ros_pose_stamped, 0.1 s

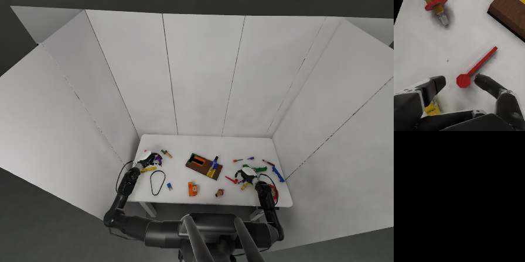R 382 -252 64, -12 46 -88, 97 25 0, 36, tips -9 121 178, -7 179 178, -9 119 108, -35 125 113, -59 129 105. L 474 306 156, 6 -71 -70, 97 -12 20, 29, tips 8 124 181, 8 176 179, 12 121 112, 39 124 115, 64 129 106. Camera -107 55 1200, 64 -1 -77, 1 -100 1
right_pose: {position: {x: 0.3822, y: -0.2517, z: 0.0645}, orientation: {x: -0.593, y: -0.768, z: -0.150, w: 0.191}}
right_gripper: {position: 0.0361}
right_thumb: {thumb_x: -0.0091, thumb_y: 0.1211, thumb_z: 0.1777}
right_index: {index_x: -0.0070, index_y: 0.1794, index_z: 0.1781}
right_middle: {middle_x: -0.0089, middle_y: 0.1188, middle_z: 0.1085}
right_ring: {ring_x: -0.0345, ring_y: 0.1251, ring_z: 0.1130}
right_little: {little_x: -0.0587, little_y: 0.1288, little_z: 0.1054}
left_pose: {position: {x: 0.4738, y: 0.3059, z: 0.1565}, orientation: {x: 0.716, y: 0.581, z: -0.220, w: 0.320}}
left_gripper: {position: 0.0289}
left_thumb: {thumb_x: 0.0079, thumb_y: 0.1238, thumb_z: 0.1805}
left_index: {index_x: 0.0079, index_y: 0.1759, index_z: 0.1787}
left_middle: {middle_x: 0.0118, middle_y: 0.1214, middle_z: 0.1120}
left_ring: {ring_x: 0.0389, ring_y: 0.1244, ring_z: 0.1152}
left_little: {little_x: 0.0640, little_y: 0.1291, little_z: 0.1058}

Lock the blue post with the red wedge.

right_pose: {position: {x: 0.3848, y: -0.2497, z: 0.0481}, orientation: {x: -0.599, y: -0.759, z: -0.157, w: 0.204}}
right_gripper: {position: 0.0423}
right_thumb: {thumb_x: -0.0090, thumb_y: 0.1213, thumb_z: 0.1776}
right_index: {index_x: -0.0070, index_y: 0.1792, index_z: 0.1781}
right_middle: {middle_x: -0.0089, middle_y: 0.1188, middle_z: 0.1084}
right_ring: {ring_x: -0.0345, ring_y: 0.1251, ring_z: 0.1129}
left_pose: {position: {x: 0.4739, y: 0.3059, z: 0.1565}, orientation: {x: 0.716, y: 0.580, z: -0.219, w: 0.320}}
left_gripper: {position: 0.0337}
left_thumb: {thumb_x: 0.0078, thumb_y: 0.1245, thumb_z: 0.1804}
left_index: {index_x: 0.0078, index_y: 0.1755, index_z: 0.1786}
